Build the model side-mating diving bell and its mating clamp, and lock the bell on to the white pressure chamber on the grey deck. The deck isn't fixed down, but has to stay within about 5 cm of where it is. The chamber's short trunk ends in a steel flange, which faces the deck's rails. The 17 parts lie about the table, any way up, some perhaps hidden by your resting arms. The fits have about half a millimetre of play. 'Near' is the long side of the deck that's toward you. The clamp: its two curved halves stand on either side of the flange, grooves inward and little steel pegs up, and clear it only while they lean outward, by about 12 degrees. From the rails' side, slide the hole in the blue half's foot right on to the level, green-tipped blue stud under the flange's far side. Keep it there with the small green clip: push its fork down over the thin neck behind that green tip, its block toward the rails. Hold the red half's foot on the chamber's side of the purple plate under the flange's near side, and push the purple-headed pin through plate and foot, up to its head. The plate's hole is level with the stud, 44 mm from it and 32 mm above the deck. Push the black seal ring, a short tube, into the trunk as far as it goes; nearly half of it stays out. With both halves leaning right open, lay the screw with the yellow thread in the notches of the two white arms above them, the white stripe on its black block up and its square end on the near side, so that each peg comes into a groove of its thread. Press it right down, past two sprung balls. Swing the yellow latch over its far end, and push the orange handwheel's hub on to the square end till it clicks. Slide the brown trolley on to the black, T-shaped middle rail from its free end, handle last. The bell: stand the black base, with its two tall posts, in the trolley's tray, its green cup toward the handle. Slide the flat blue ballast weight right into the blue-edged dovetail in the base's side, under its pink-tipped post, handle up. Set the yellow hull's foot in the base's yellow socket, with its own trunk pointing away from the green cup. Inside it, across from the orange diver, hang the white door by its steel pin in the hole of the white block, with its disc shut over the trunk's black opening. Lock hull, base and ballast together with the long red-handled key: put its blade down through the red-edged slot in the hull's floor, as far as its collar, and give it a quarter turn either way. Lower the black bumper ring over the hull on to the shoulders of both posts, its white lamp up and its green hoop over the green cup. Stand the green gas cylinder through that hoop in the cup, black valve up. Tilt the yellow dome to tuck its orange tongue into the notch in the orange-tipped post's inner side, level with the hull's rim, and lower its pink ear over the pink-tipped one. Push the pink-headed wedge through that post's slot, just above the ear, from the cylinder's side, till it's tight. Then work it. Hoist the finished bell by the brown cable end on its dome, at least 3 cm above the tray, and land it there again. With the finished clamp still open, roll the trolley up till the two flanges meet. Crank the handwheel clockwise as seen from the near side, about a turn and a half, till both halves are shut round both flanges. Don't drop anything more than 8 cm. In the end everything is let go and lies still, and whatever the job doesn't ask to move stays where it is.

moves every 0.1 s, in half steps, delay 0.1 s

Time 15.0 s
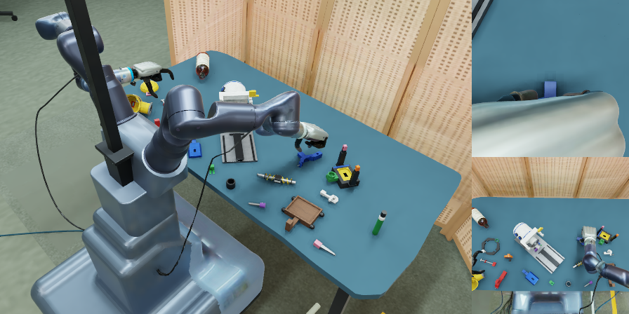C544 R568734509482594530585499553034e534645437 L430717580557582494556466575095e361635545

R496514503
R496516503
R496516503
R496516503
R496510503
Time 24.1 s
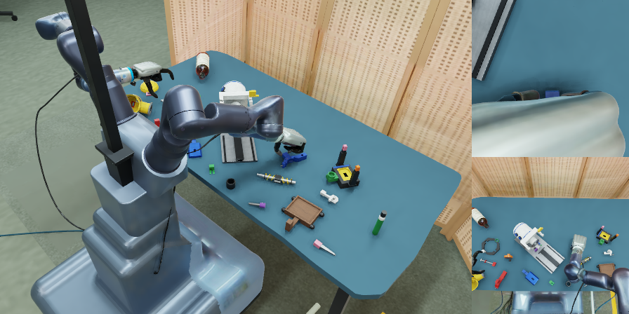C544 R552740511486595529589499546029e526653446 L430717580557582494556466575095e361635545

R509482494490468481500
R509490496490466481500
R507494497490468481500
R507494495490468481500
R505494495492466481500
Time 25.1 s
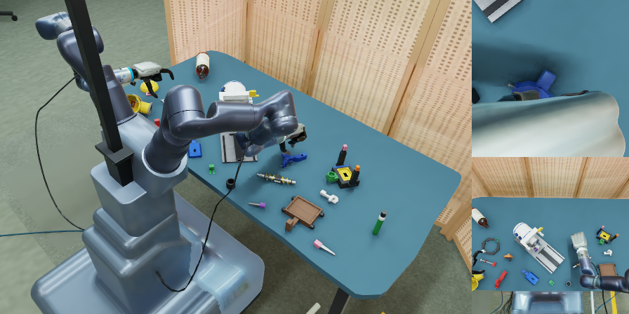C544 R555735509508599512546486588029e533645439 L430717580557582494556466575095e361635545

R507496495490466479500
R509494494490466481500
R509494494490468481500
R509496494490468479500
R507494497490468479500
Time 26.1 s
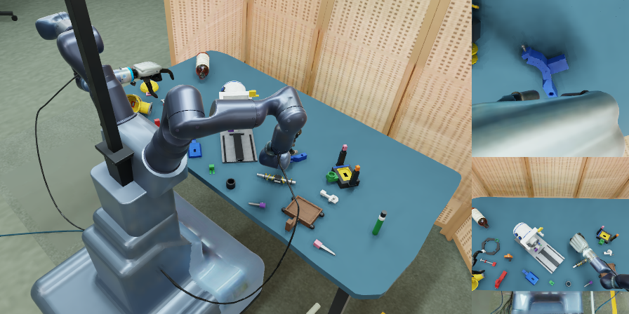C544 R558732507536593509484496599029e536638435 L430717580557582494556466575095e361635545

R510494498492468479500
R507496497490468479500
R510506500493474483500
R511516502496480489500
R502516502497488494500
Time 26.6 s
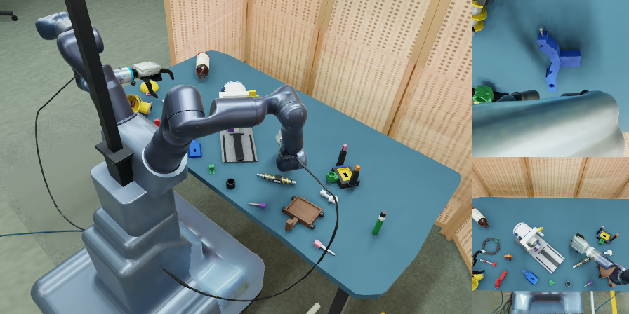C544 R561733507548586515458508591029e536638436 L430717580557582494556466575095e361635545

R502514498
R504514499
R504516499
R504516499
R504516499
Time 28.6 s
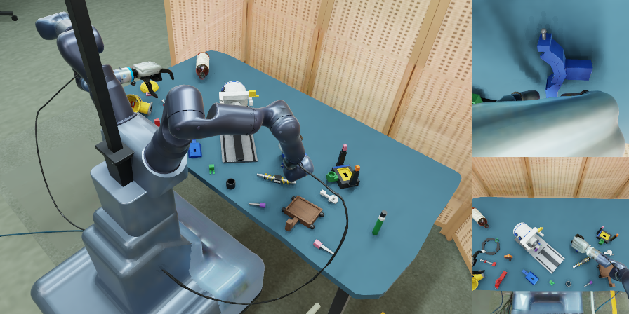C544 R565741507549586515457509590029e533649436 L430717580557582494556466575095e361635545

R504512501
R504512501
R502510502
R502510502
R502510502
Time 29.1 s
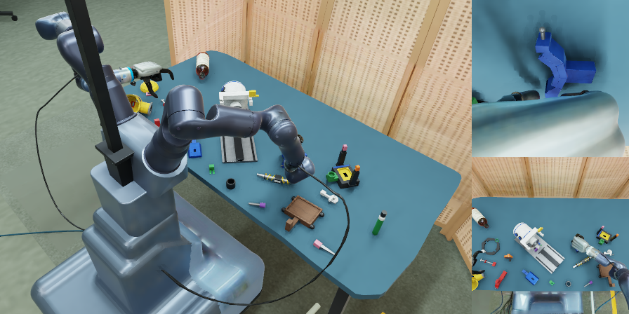C544 R566744508549586515457509590029e531652436 L430717580557582494556466575095e361635545

R500508500498500502473
R498504500500500502473
R500500500500500500490
R498502500500500500490
R498502500500500498490
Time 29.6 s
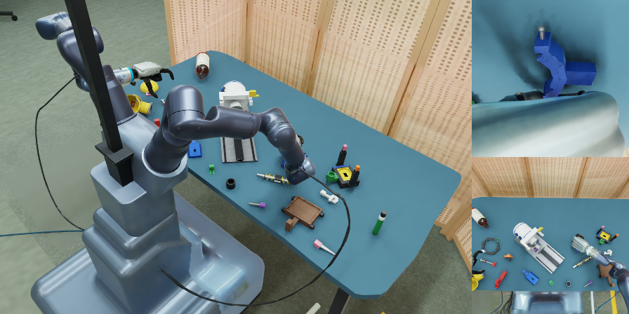C544 R566744508548587515457508590015e531653436 L430717580557582494556466575095e361635545

hold
hold
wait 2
R500476500
R498452500498500502490
R501434514502512512490
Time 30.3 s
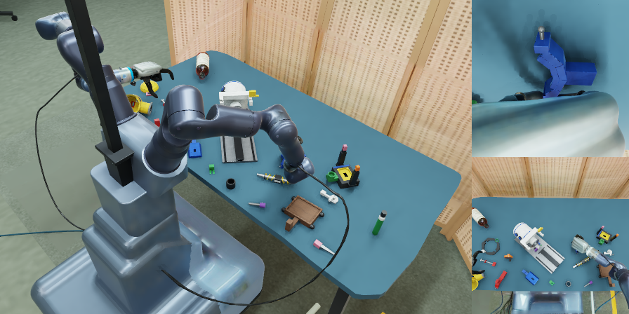C544 R565743507547587513457510590015e532650437 L430717580557582494556466575095e361635545

R498432523504522522490
R492438524505524526490
R495440525505524526490
R492444524505526528490
R493444526505526526490
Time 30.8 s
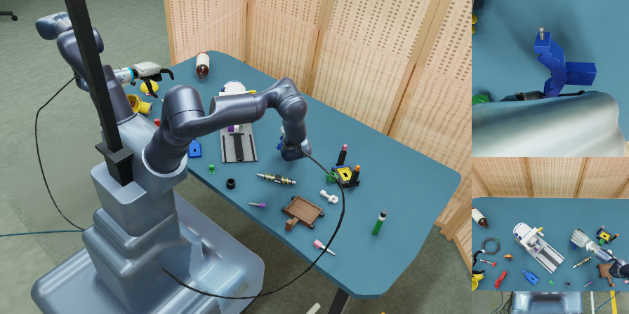C544 R562728512527596507476499597015e536631438 L430717580557582494556466575095e361635545

R490450524505526526490
R489452527505528526490
R489458527505528526490
R487460529505528526490
R485464529505528526490
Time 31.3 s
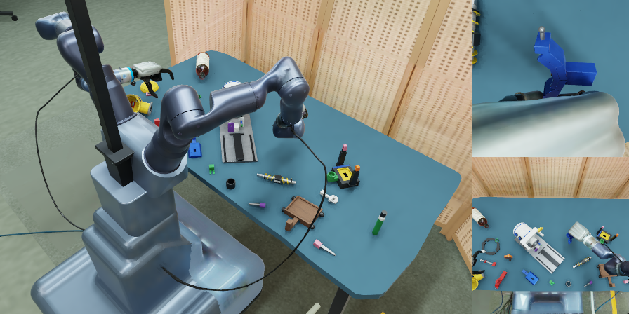C544 R558719517506600506499494600015e535621440 L430717580557582494556466575095e361635545

R483466532507530525490
R483470532506530523490
R482474532506530523490
R480478532506532523490
R480480532506532523490
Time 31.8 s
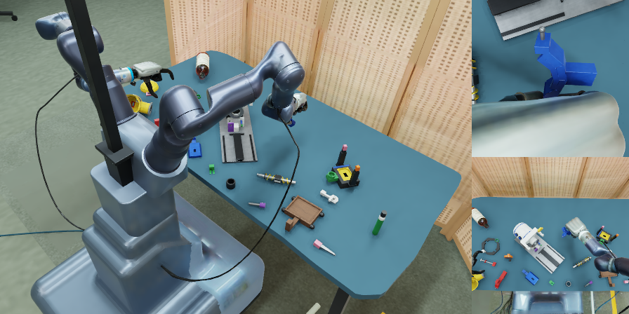C544 R553712523486598511527493596015e531614445 L430717580557582494556466575095e361635545

R478484535506532521490
R478486533504532522490
R476490533504532522490
R478492533506532521490
R475496529508532521490
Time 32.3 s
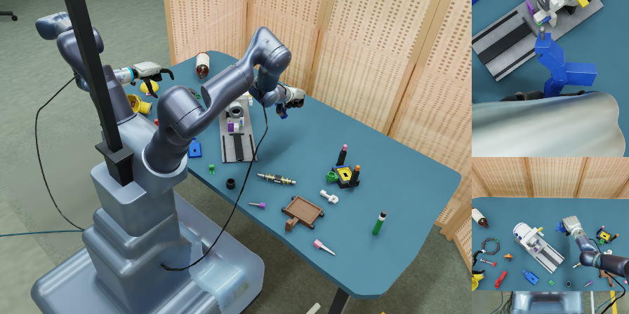C544 R547709531470593521554498584015e524610455 L430717580557582494556466575095e361635545

R474500525510532521490
R471504522510532521490
R469506522512532520490
R465512519513532518490
R464518513513530518490
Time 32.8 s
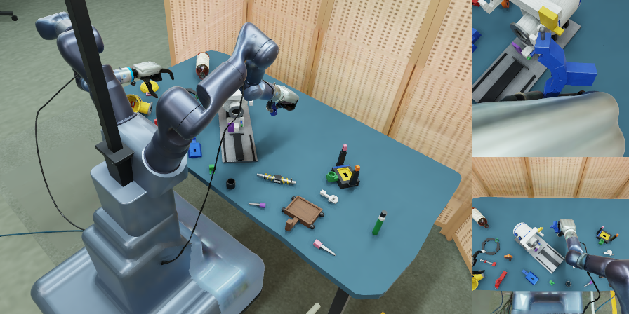C544 R538711537461582542577505563015e517613463 L430717580557582494556466575095e361635545

R460526505515530517490
R460530501515530517490
R455540490515530516490
R455544486519530515490
R452552481519528513490
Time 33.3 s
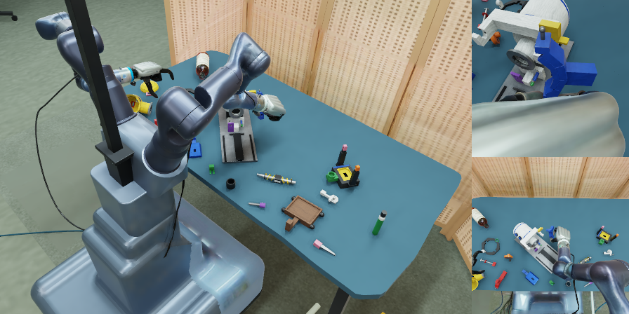C544 R526720538463567565590510541015e513624468 L430717580557582494556466575095e361635545

R454552480518526511490
R471532487511518506490
R474530491509516506490
R474532493514522508490
R469538485510518508490
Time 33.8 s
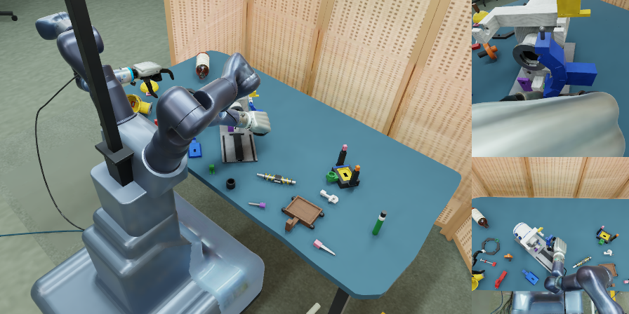C544 R517729535470555578595514527015e508638470 L430717580557582494556466575095e361635545

R479528496507514505490
R487522506507510503490
R485520507505508503490
R491514504505506503490
R497510507
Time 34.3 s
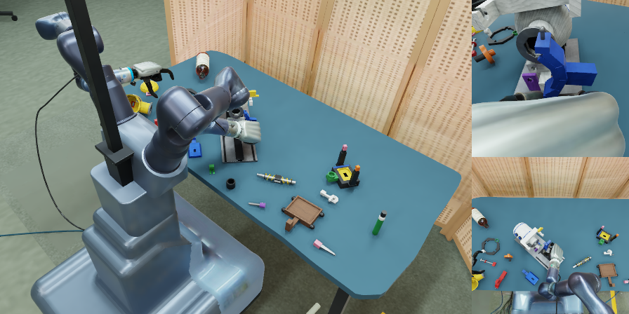C544 R511736536475548584597518519015e502648471 L430717580557582494556466575095e361635545

R502506510
R502504512
R500504512
R501504514
R500504510
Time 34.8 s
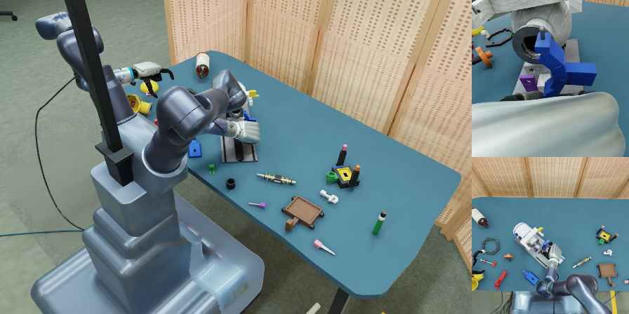C544 R511737539476547585597518518015e500650471 L430717580557582494556466575095e361635545

Re487496506
Re491494506
hold
R504496499
R504496499
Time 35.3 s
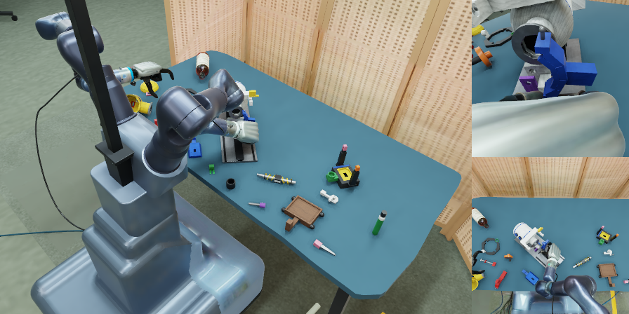C544 R510738539475547585597518518015e498650472 L430717580557582494556466575095e361635545

R504498501
hold
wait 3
R502500477500500500515 L513504481496506501460
R504500455500500500515 L524508465492512501460
R522494443493496497540 L535512449490518502465
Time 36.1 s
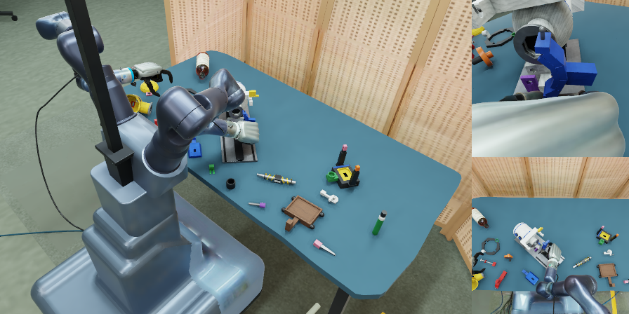C544 R511737537475547585597518518017e500649471 L432718578557582492558467574063e362635545

R536484444491492496539 L538514442490520502481
R541480456493492495521 L535512447490516502494
R545478467489488496507 L537512446491516504500
R552470474485484495500 L540514442489520504500
R559466477485484495500 L538514442488520502500
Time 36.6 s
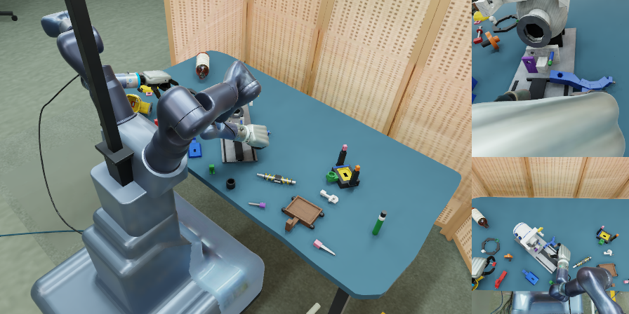C544 R521732525469556576595516527054e512638468 L442721563552581474571476566034e366635548

R554468474485484495500 L538514442488520502500
R556468471484484493500 L541514437488520502500
R554470472486484492500e540446464 L540514440490518502500
R551470466486484492500e537450460 L538514440488518502500
R549470456486484490500 L539514438488520502500
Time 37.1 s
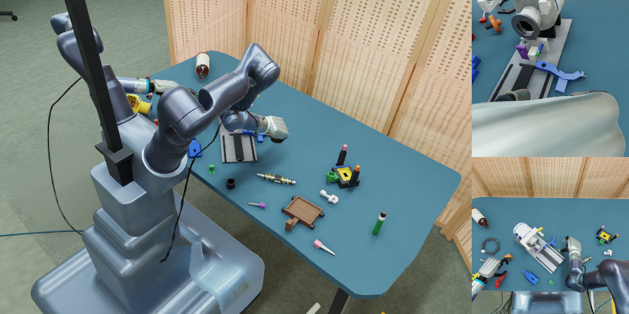C544 R533724519463567564591514538054e521624462 L450724551546579460580482557034e372636551

R547470459488484488500 L540512440490520502500
R545470455490484488500 L540514440488520502500
R544470451490484488500 L540514440489520504500
R543472449487484486500 L538514442491520504500
R541472450489484486500 L538514442488518502500
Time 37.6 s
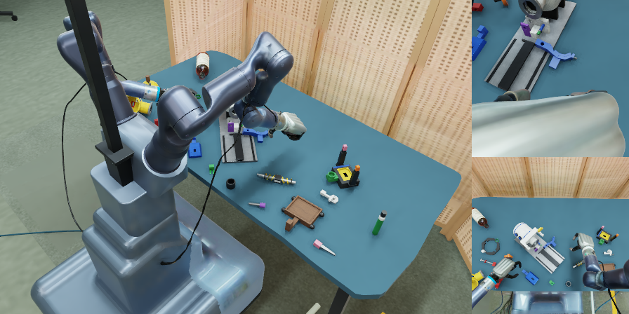C544 R544716508462578551586509550054e526612452 L460728536536576445589489544034e380638553

R539472446489484486500 L540514442488520502500
R538474444489486484500 L538514442490520502500
R536476444489486486500 L540512442490520502500
R536476444489484486500 L540514440490520502500
R536476444489484486500 L540512442490520502500
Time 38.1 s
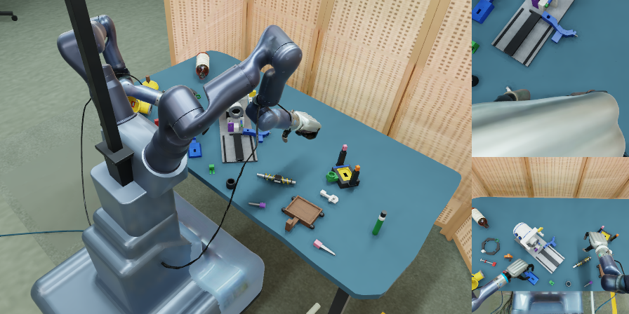C544 R555708494468588536578502563054e529602441 L471731520523569432596495528034e393642555

R532478443489484486500 L538514442491520504500
R531480439487482484500 L540516442490520502500
R528484444487484486500 L534514445492518501500
R526484442488484488500 L524518455496514501500
R522486441488484488500 L518520464496508501500
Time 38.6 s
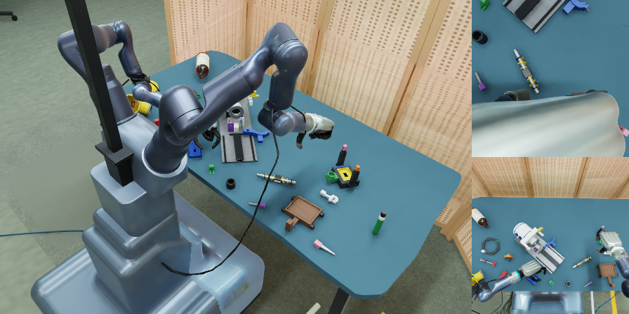C544 R563702481476594523567499574054e530596431 L480735506511564424599499514034e404647553

R519490448490486490500 L513520471496506501500
R509496470495492495500 L509512482
R509496474495494495500 L504512487
R511494472493494493500 L500516488
R511496472493494495500 L500516490
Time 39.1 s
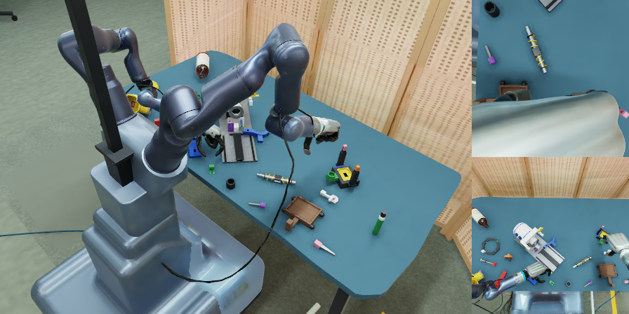C544 R566699473481597516561499580054e529593424 L482738502509563423599499511034e408651551

R508498476495494497500e500496476 L499514492
R507500480497496496500e502500479 L499510494
R505500485498498498500 L500504498
R504498487498496498500
R506498487497496496500
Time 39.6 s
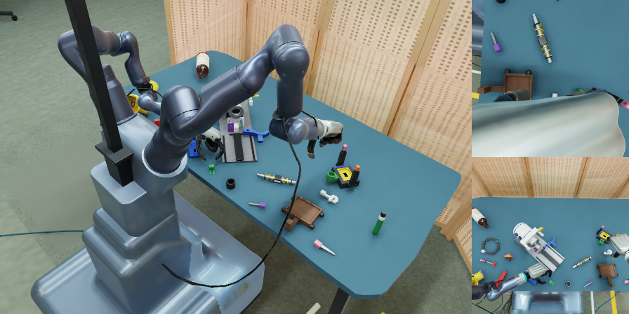C544 R568698468483598512556499583054e529592420 L482741500509563423599499511034e408653550

R505498483495498497500
R505498485497498496500
R502500491
R499504494
R499504496
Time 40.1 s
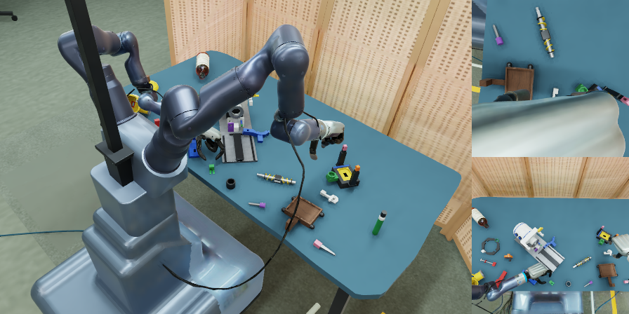C544 R569698466486598510555499584054e529591418 L482741500509563422599499511034e408653550

R499504496
R499504496
R499504496
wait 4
L500508490
L501514484
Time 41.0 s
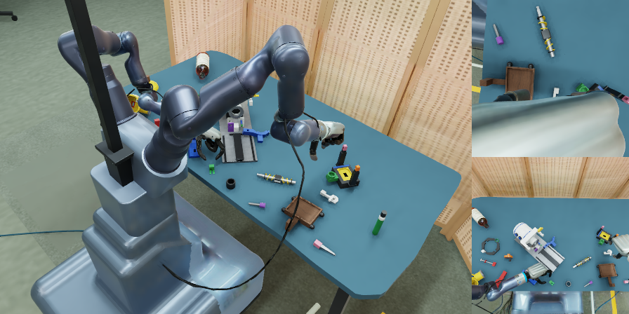C544 R569698466486598510555500583055e529591418 L482741500509563423599499511034e408654550

L503514481
L502510489
L501506492
L500506490
L502508487
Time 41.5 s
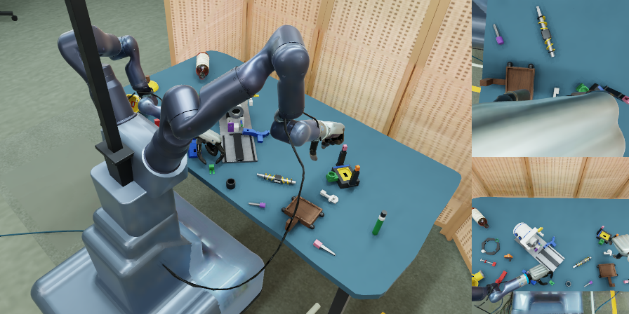C544 R569698466486598510555500583055e529591418 L482743498509563423599499511034e409656548

L502508489
L500508490
L500508490
L500508490
L501504494500500502468
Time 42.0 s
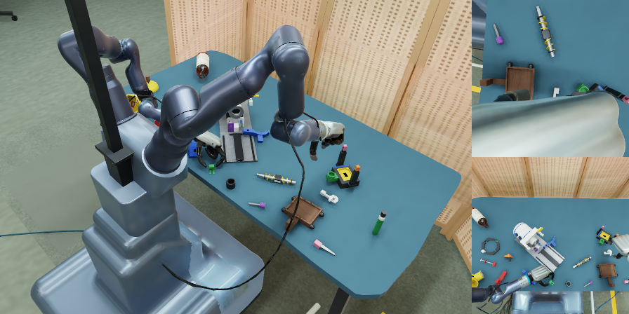C544 R569698466486598510555500583055e529591418 L482745495509563423599499511034e409658547

L501502496500500502468
L502500498500500500488
L500500498500500500488
L500500498500500500488
hold
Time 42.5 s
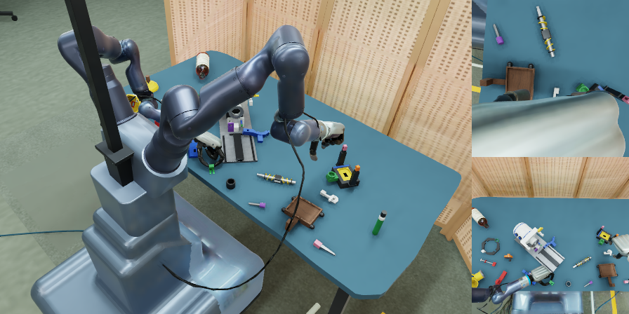C544 R569698466486598510555500583055e529591418 L482746495509563423599500511017e409658547

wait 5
L500476500
L500452500
L508452533514502501490
L513464559529504505490
L510478545519502503490
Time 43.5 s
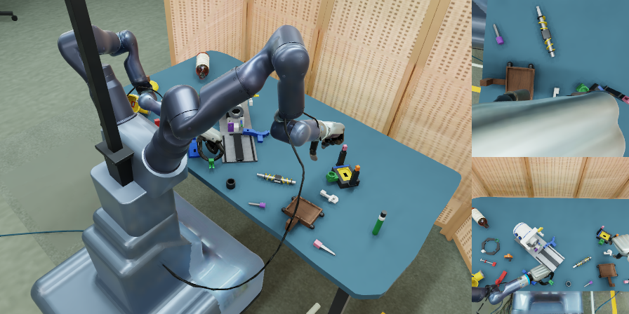C544 R569698466486598510555500583055e529591418 L483738500506572430600500509017e409650551

L515484536519502503490
L519488547533504502490
L534480551535500500490
L537484544535500500490
L540484537536500499490
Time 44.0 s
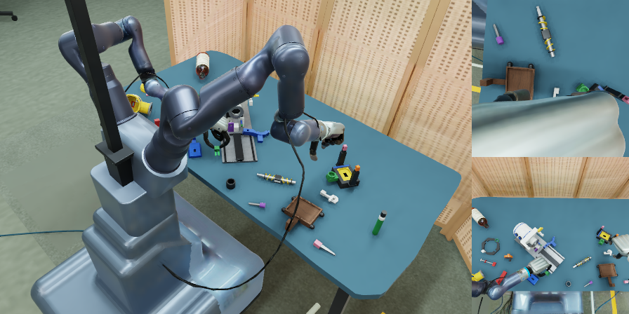C544 R569698466486598510555500583055e529591418 L488735510504586449600499506017e414641553

L540486537536498499490
L541486533536498499490
L538488530536498499490
L536490528536498499490
L534490528536498499490
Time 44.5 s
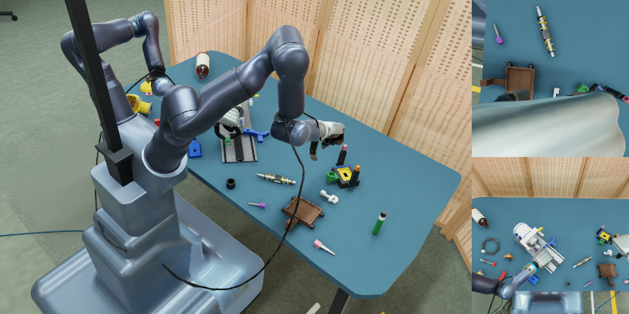C544 R569698466486598510555500583055e529591418 L498731520504599485600496505017e432635547

L531490527537498501490
L530490529537498501490
L527490525537498503490
L525490526537498503490
L522490522537496501490
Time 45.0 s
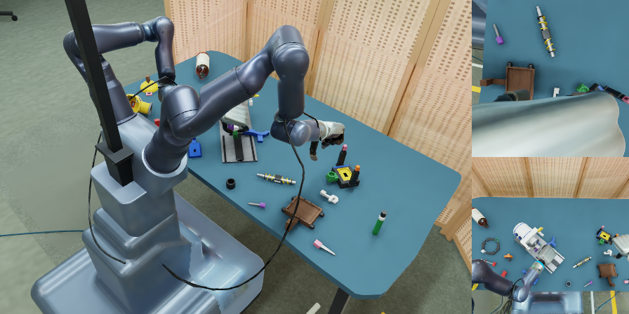C544 R569698466486598510555500583055e529591418 L504730526502599516600498505017e444635537

L521492525537496503490
L519494523537496503490
L519492523537496503490
L517494523535498504490
L517494525535498504490
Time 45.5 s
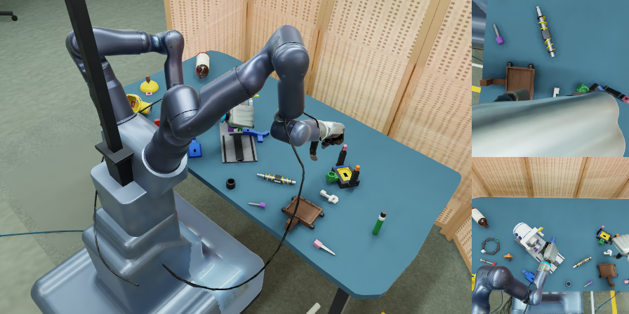C544 R569698466486598510555500583055e529591418 L509728533497586551600500507017e453640523

L511498528527498503490
L506502523516498501490
L504500524514498499490
L504500511508500501490
L502500512
